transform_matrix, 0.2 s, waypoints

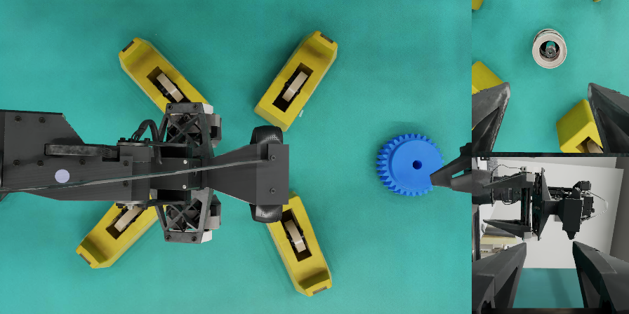R -14 -226 234, -25 96 12, -7 -14 99, 37. L -6 48 153, 0 -25 -97, -100 0 0, 60. Camera -1 13 722, 2 0 -100, 1 -100 0
right matrix: -0.966 -0.070 -0.250 -0.014 -0.239 -0.141 0.961 -0.226 -0.103 0.988 0.119 0.234; gripper: 0.037
left matrix: 0.001 -1.000 0.001 -0.006 -0.969 -0.001 -0.246 0.048 0.246 -0.001 -0.969 0.153; gripper: 0.060

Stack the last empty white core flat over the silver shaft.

right matrix: -0.968 -0.057 -0.245 -0.011 -0.236 -0.122 0.964 -0.223 -0.085 0.991 0.105 0.230
left matrix: 0.000 -1.000 0.000 -0.007 -0.962 0.000 -0.272 0.062 0.272 0.000 -0.962 0.196
